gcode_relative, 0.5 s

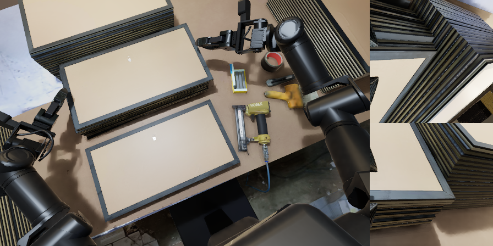R 674 -232 156, 61 54 -58, -2 -72 -69, 41. L 716 357 147, 80 -48 -36, -8 -68 72, 39. Camera 246 45 803, 22 -11 -97, -43 -90 0

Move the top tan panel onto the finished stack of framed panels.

T1 G91 G1 X-0.3 Y-2.4 Z0.1
T2 G91 G1 X-0.4 Y2.5 Z-0.8 A0.1 B0.3 C0.0 S39.0
